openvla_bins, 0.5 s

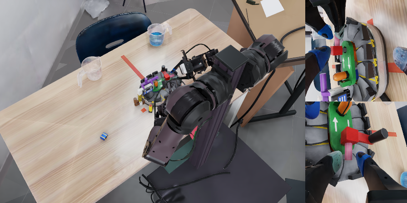R 93 -120 1277, -83 33 46, -37 -93 -1, 21. L 101 -44 1235, 23 -42 88, 24 90 37, 93. Camera 1105, 0 -53 -85

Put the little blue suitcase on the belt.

152 115 106 128 127 129 58 128 128 128 128 128 128 255
